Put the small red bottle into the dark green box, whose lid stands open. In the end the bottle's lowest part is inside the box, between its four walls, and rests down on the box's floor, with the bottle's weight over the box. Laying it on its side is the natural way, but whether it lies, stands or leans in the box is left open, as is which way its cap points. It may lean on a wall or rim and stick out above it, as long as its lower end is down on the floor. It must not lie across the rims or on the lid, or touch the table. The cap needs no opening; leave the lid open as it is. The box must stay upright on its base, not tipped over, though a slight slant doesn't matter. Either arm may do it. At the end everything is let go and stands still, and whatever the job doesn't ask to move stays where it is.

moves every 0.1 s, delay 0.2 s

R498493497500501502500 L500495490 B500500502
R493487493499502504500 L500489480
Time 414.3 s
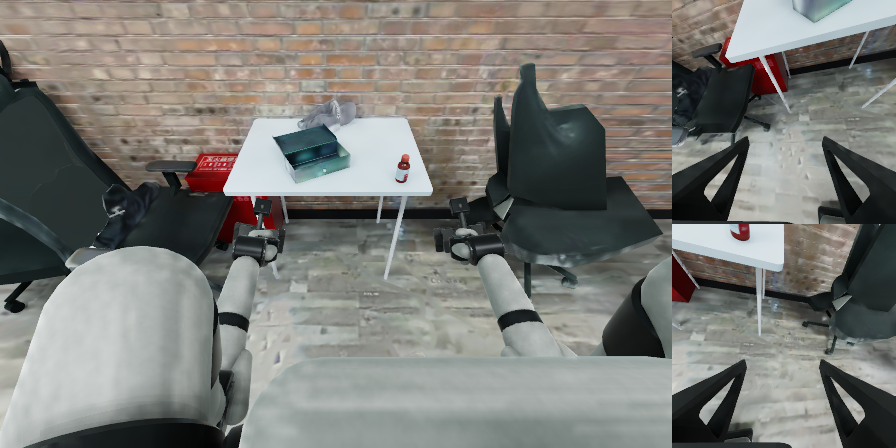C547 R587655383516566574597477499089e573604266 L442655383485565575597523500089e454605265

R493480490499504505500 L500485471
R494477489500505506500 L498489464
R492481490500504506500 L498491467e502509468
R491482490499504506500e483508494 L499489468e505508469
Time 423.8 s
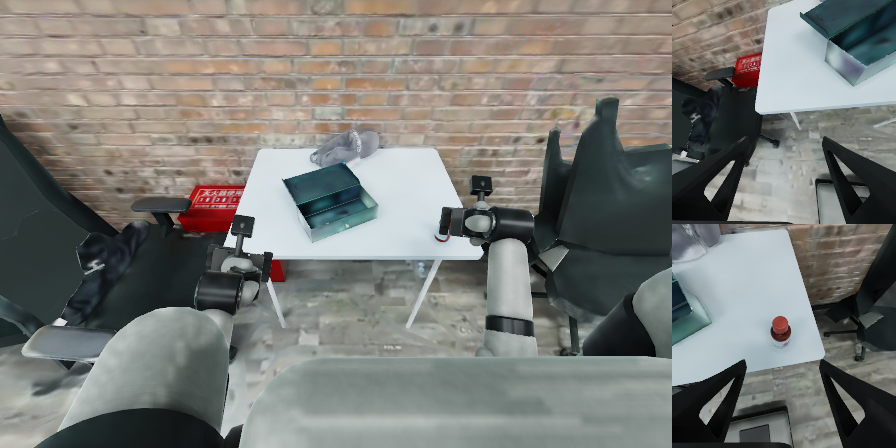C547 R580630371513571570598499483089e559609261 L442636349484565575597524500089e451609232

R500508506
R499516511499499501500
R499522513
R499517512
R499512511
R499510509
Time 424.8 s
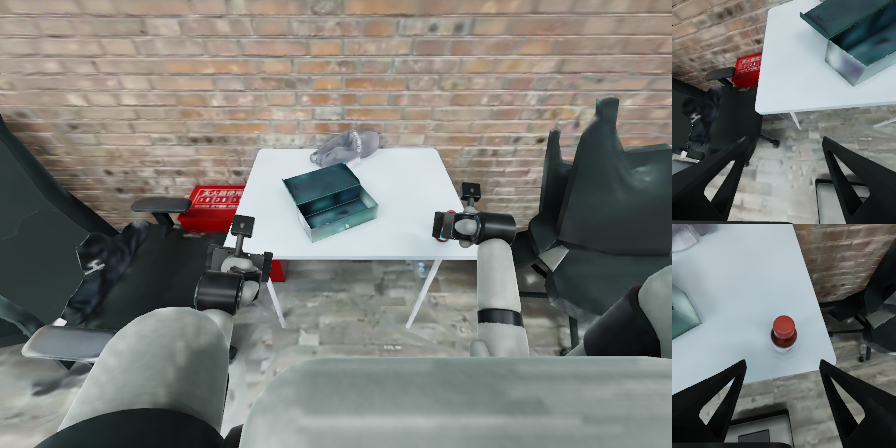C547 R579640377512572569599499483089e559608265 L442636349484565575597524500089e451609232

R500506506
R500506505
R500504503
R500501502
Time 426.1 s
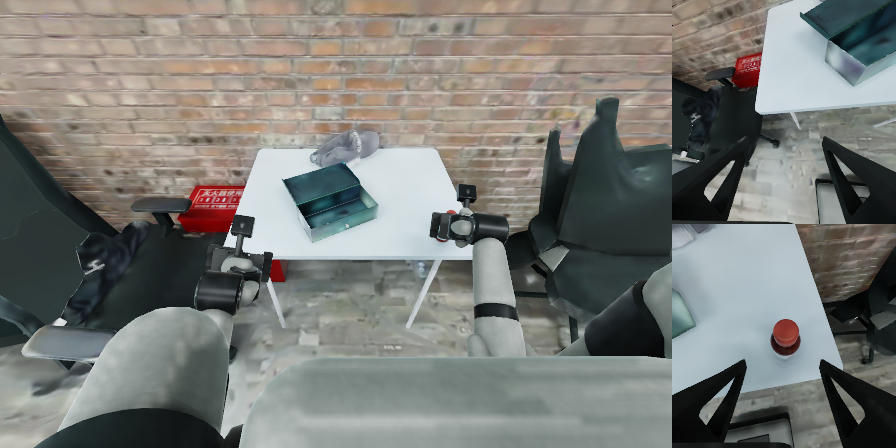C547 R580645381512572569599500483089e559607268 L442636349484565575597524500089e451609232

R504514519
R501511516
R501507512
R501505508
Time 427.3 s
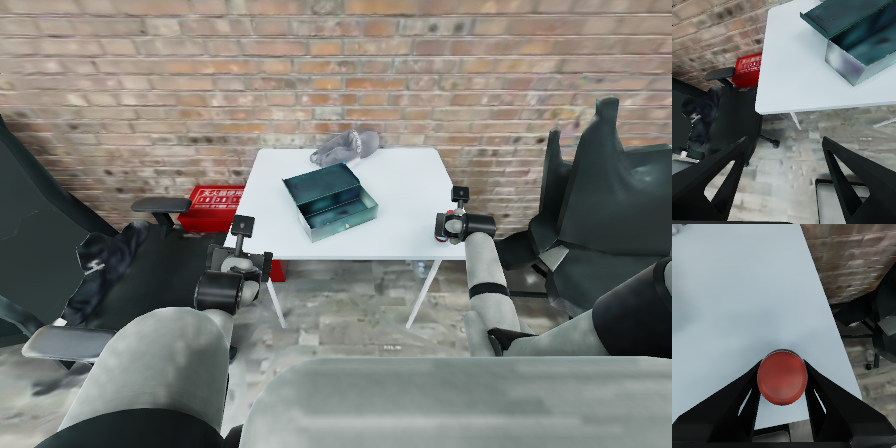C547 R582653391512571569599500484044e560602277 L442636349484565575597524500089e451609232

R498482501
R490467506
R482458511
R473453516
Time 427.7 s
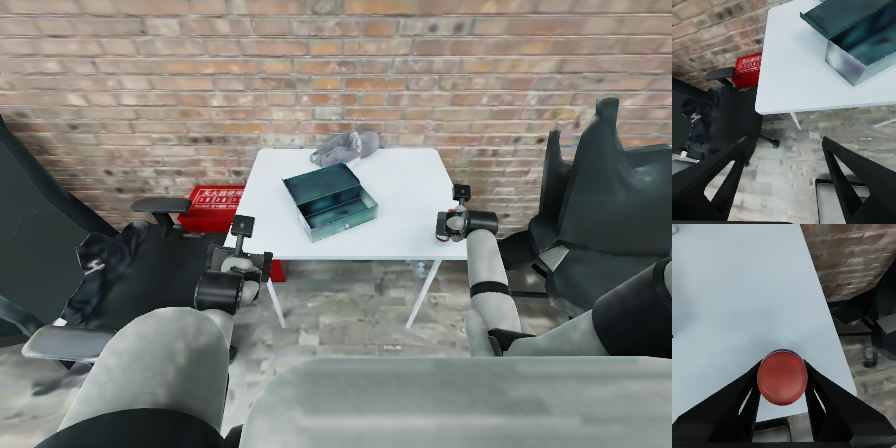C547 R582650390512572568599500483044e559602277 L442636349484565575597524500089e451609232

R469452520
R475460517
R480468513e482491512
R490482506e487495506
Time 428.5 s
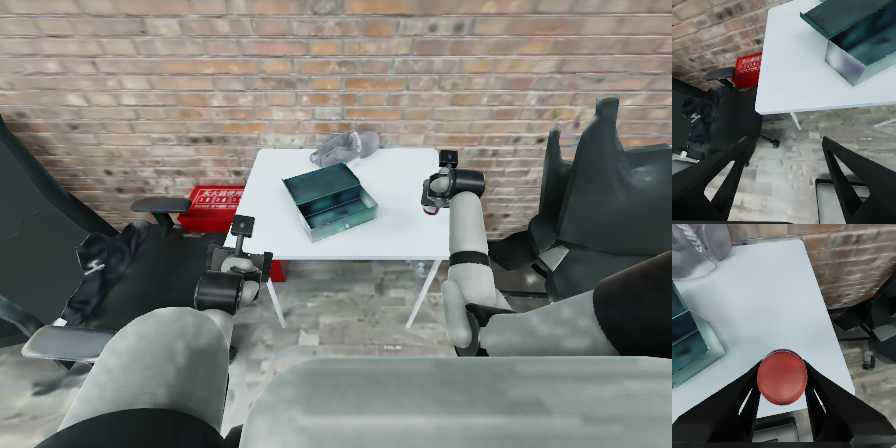C547 R569630397512572569599500483044e551597284 L442636349484565575597524500089e451609232

R500497501
R500497501
R500498501
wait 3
B506502500
B511503500
B515505500
B518506500
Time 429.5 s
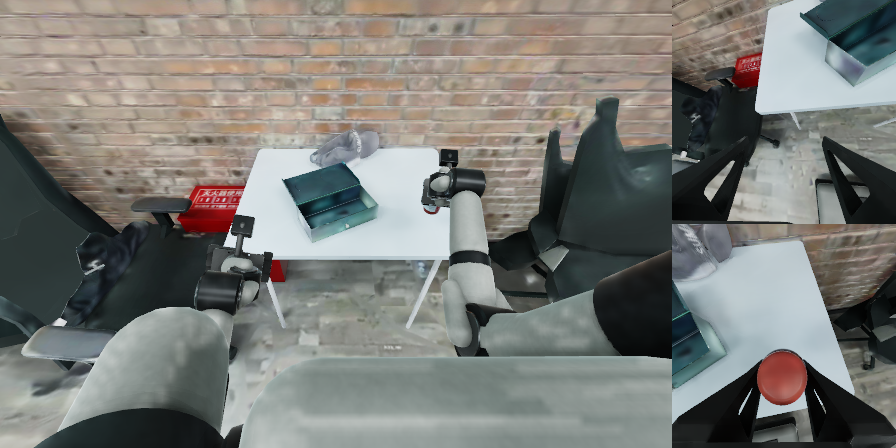C547 R569629397512572569599500483044e551597285 L442636349484565575597524500089e451609232

B519506500
B519506500
B519506500
B519506500
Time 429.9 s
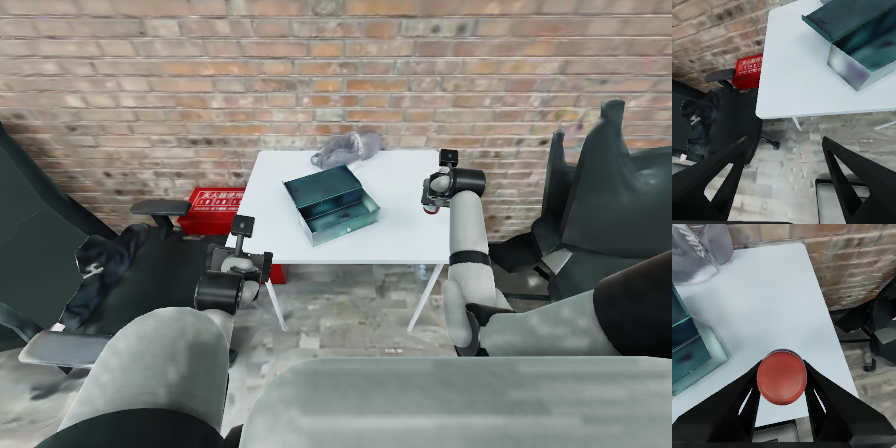C547 R569629397512572569599500483044e551597284 L442636349484565575597524500089e451609232

B518507500
B518507500
B518507500
B519506500
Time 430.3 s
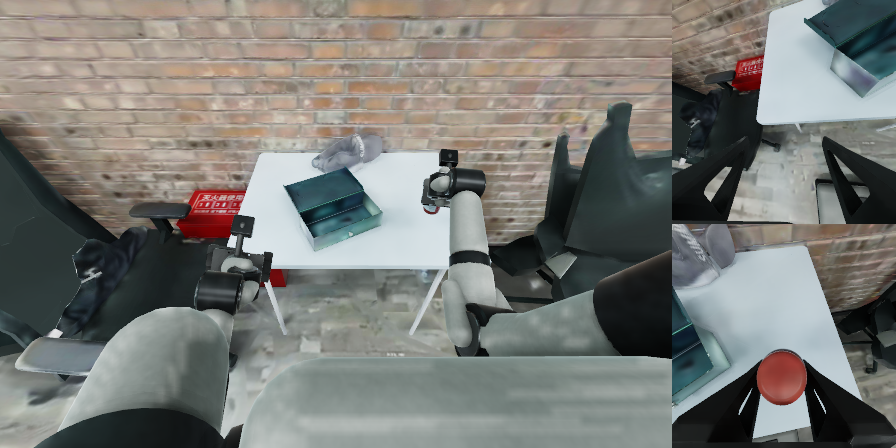C547 R569629397512572569599499483044e551597284 L442636349484565575597524500089e451609232

B519506500
B519506500
B519506500
B519506500
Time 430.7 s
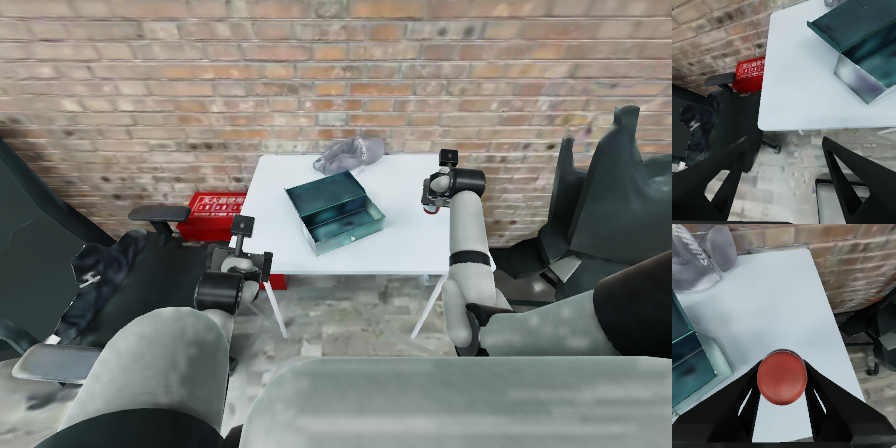C547 R569629397512572569599499483044e551597284 L442636349484565575597524500089e451609232

B519506500
B519506500
B518506500
B518507500
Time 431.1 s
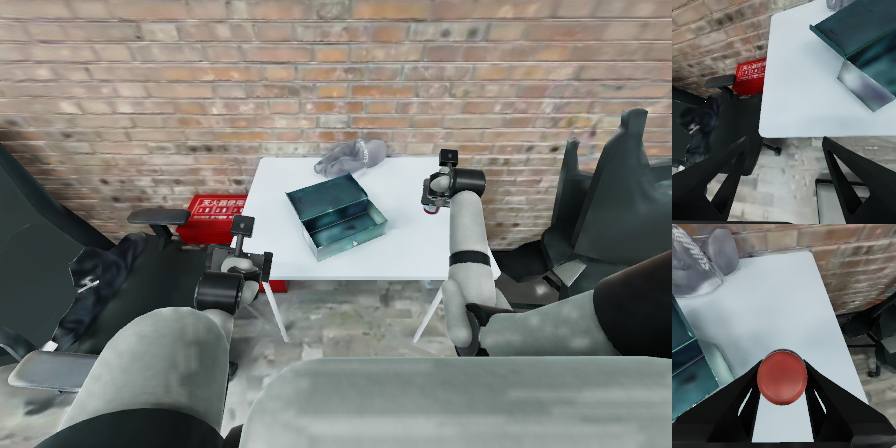C547 R569629397512572569599499483045e551597284 L442636349484565575597524500089e451609232

B518507500
B519507500
B519506500
B519506500
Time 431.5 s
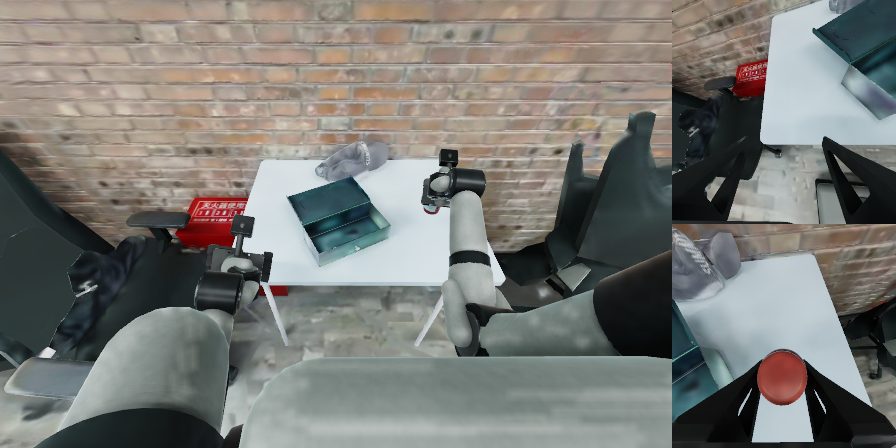C547 R569629397512572569599499483045e551597284 L442636349484565575597524500089e451609232

B519506500
B519506500
B519506500
B519506500
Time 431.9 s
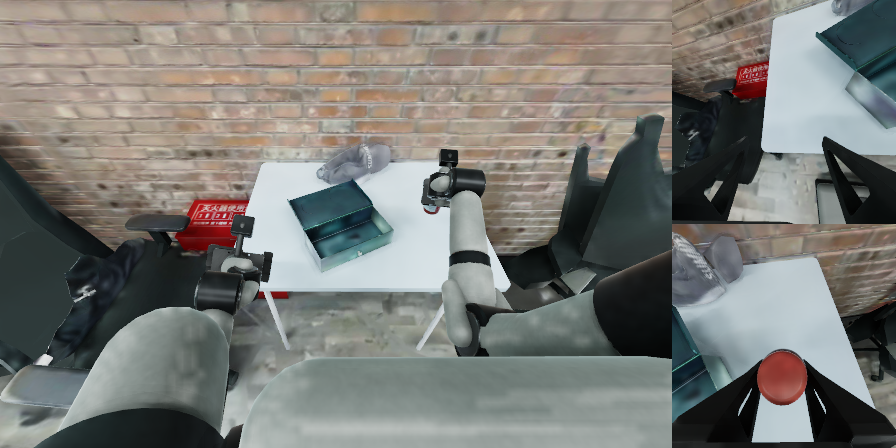C547 R569629397512572569599499483045e551597284 L442636349484565575597524500089e451609232

B514505500
B509504500
hold
hold
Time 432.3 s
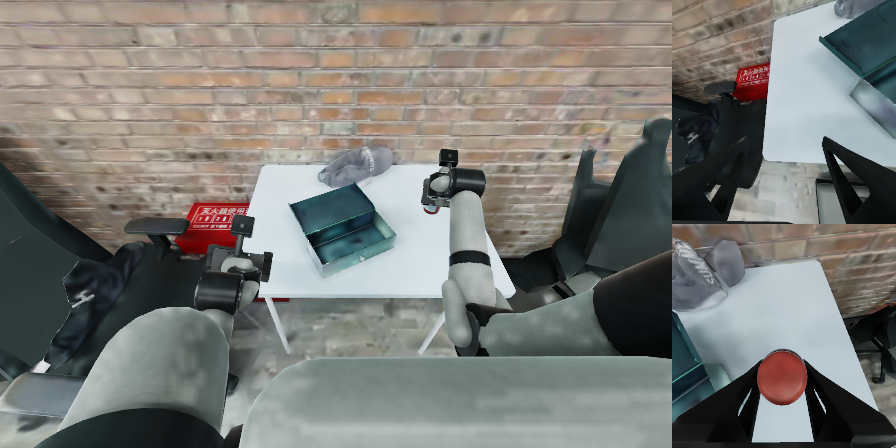C547 R569629397512572569599499483045e551597284 L442636349484565575597524500089e452609231

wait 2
R489500497500497500490
R478500495500495500490
R468501492500493500490
R466505489500492500490
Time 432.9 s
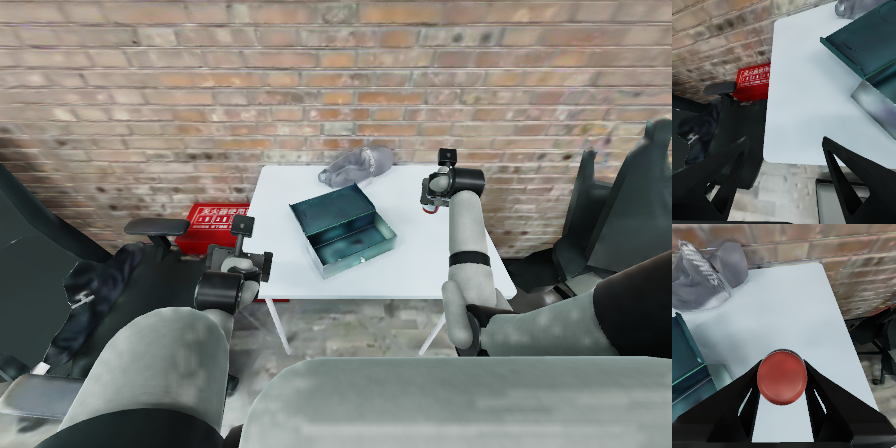C547 R567628397511571570599499485045e551598284 L442636349484565575597524500089e451609232

R468505489499493500490
R470505488499493500490e491507490
R469503489499493500490e490506490
R463501490500493501490
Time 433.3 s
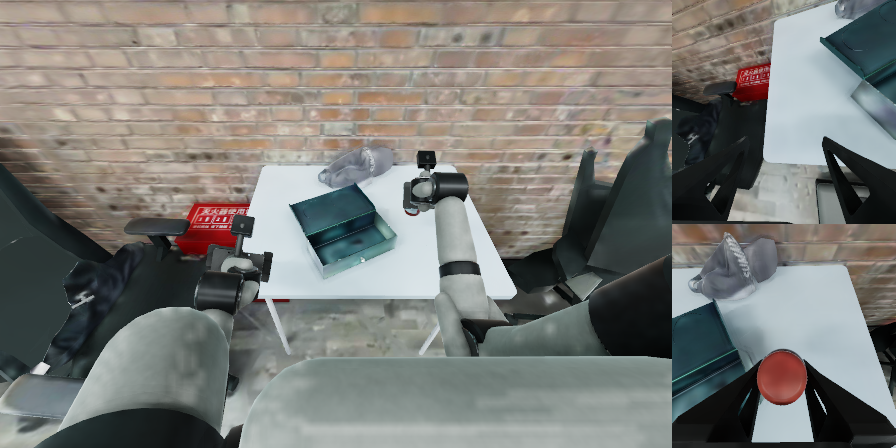C547 R553628394503571570600499497045e550600280 L442636349484565575597524500089e451609232

R462503489500492501490
R465501489500492501490
R467502489499493500490
R467506489499493500490
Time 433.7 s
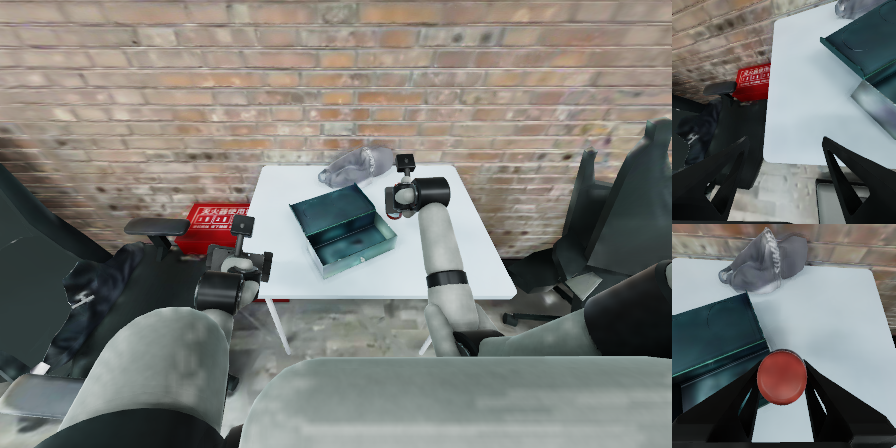C547 R538628391495570571600499508045e547602277 L442636349484565575597524500089e451609232

R466509489500493500490
R468511490500493500490
R474520492499493499490
R480530493499493499490
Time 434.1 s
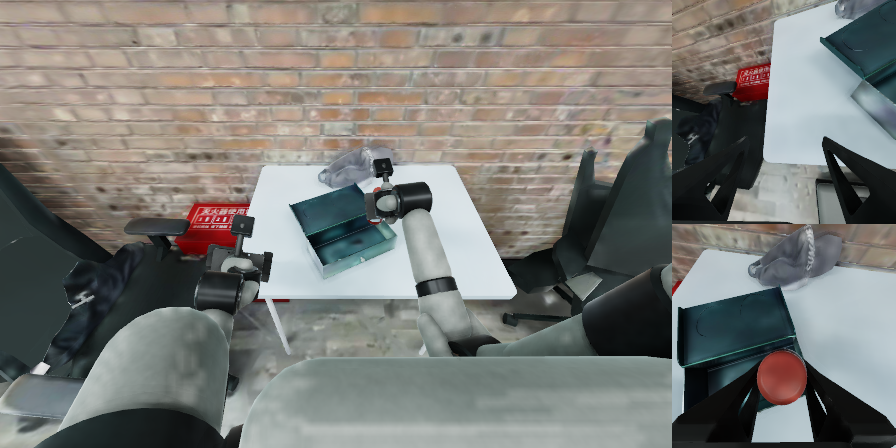C547 R524629387486571570598500520045e546603275 L442636349484565575597524500089e451609232

R485532494499493499490
R493532495499497499490
R498528497
R500524498
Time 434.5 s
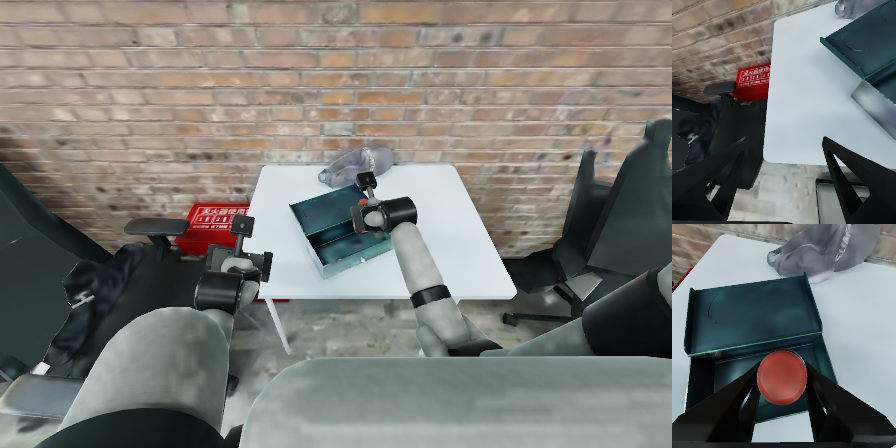C547 R516639385480571568596500529045e547604273 L442636349484565575597524500089e451609232

R501518499
R501515499
R501513500
R502511501
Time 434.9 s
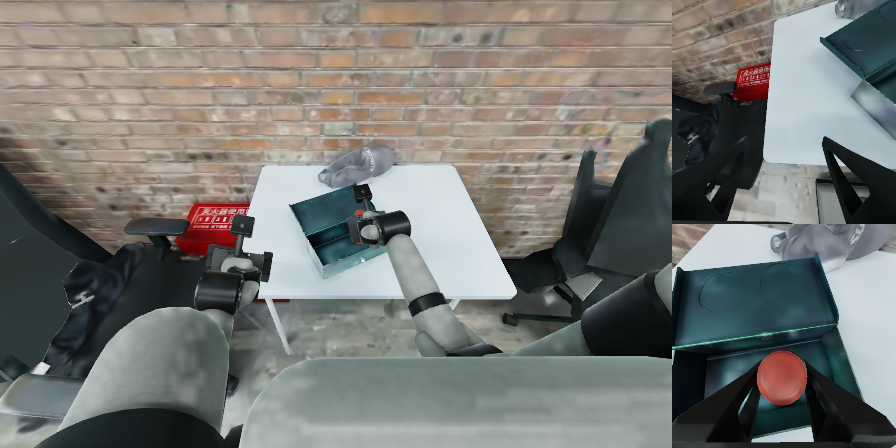C547 R514647384479571567595499530045e547604272 L442636349484565575597524500089e451609232

R502510500
R502509500
R502507500
R502508500
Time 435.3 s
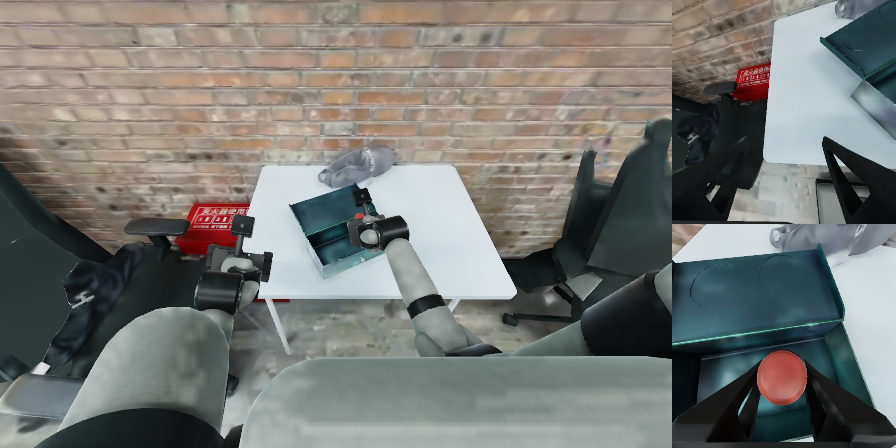C547 R514650384479571567595499530045e546604272 L442636349484565575597524500089e451609232

R502508501
R502508500
R501504500
R501502500
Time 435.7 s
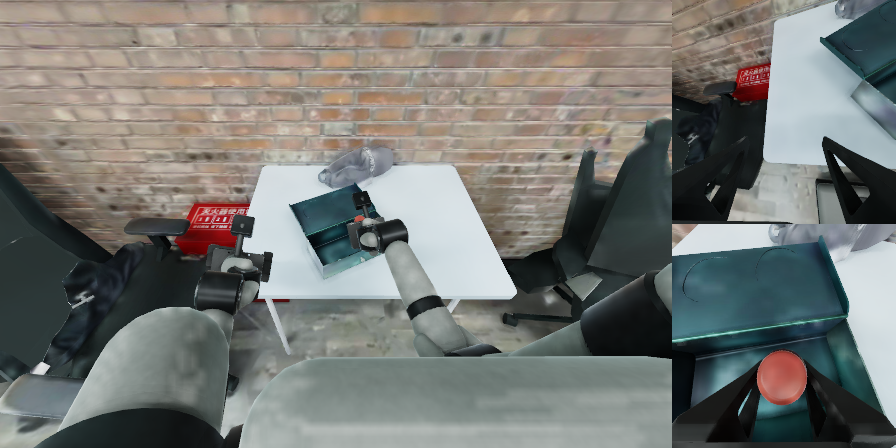C547 R514652384479571567595499530045e546604272 L442636349484565575597524500089e451609232

hold
R501502500
R502502500
hold
R501502500
hold
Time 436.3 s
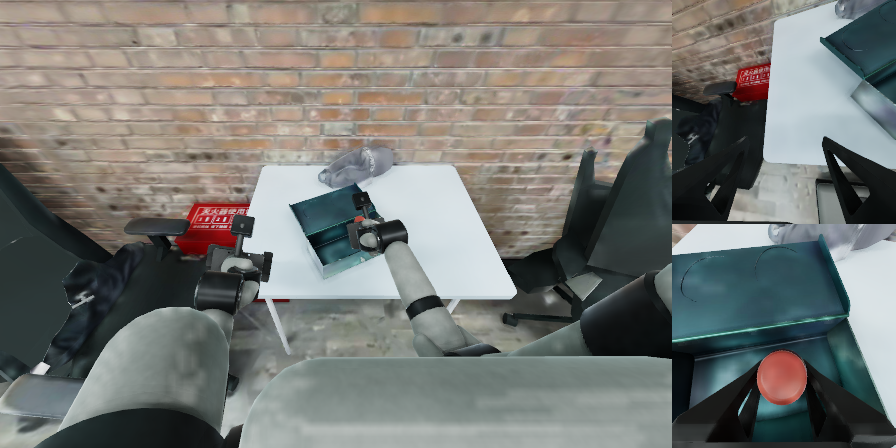C547 R514653384480571567595499530045e546604272 L442636349484565575597524500089e451609232

R500501500500500500517
R501500499500500500517
R501500499500500500516
R501501499
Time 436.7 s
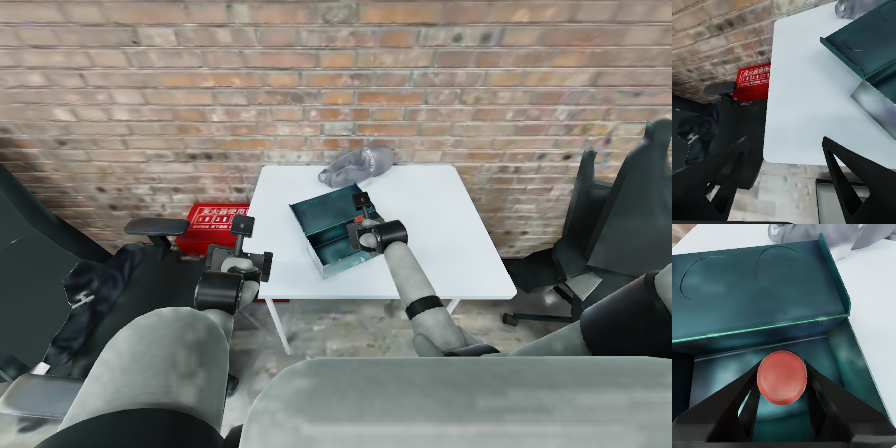C547 R514653384479571568596499530051e546604272 L442636349484565575597524500089e451609232

hold
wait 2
R502489496500500500505
R503477492500500500505
R504462487500500500528
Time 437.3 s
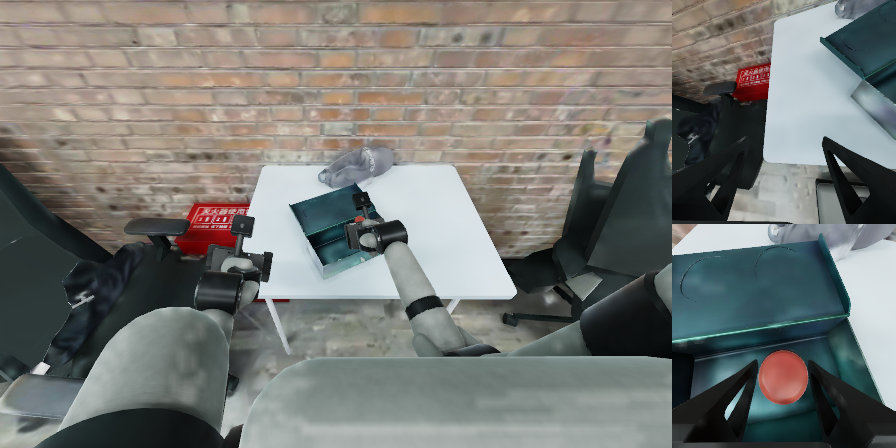C547 R515652384480571568596499529061e546604272 L442636349484565575597524500089e451609232

R500453483500499501525
R502457484500499500515
R503466487
R501485492
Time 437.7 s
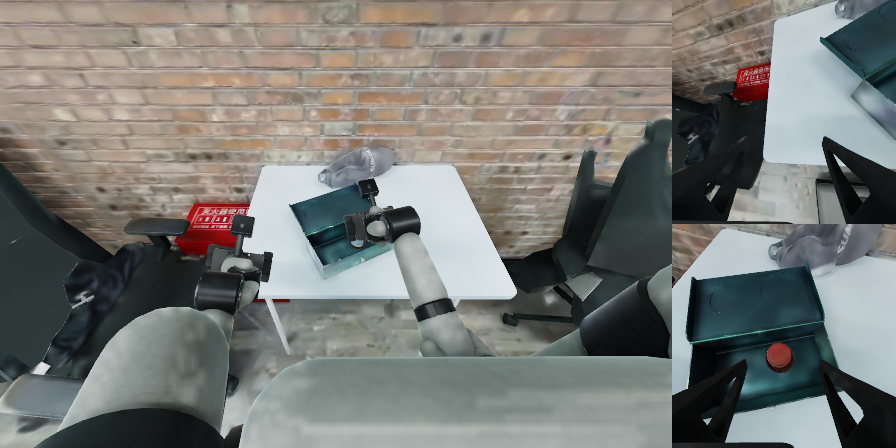C547 R517636379480571568596500529088e548606269 L442636349484565575597524500089e451609232

R499495497
R499502499
R498501499
R498501499
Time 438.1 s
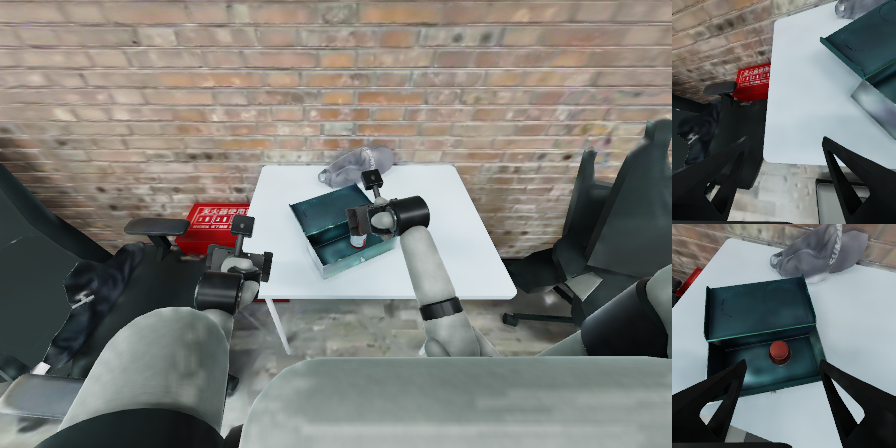C547 R518630377480571568596499529088e549606268 L442636349484565575597524500089e451609232

R498501499
R498501499
hold
hold
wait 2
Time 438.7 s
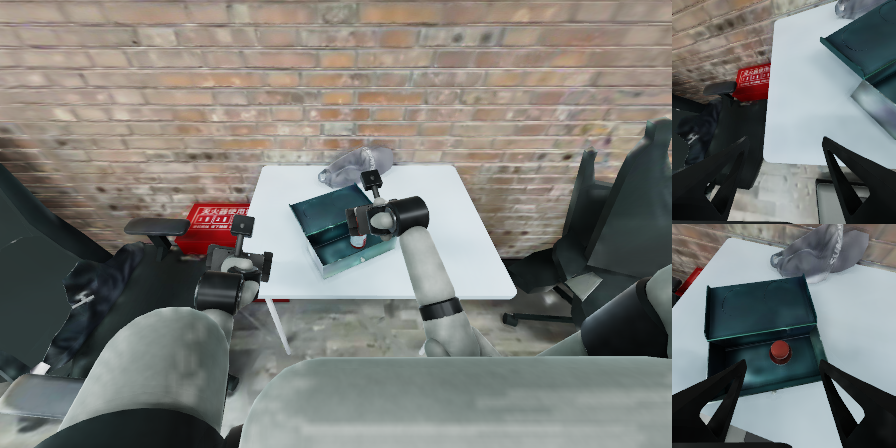C547 R518630377480571568596499529088e549606268 L442636349484565575597524500089e451609232

hold
hold
hold
hold
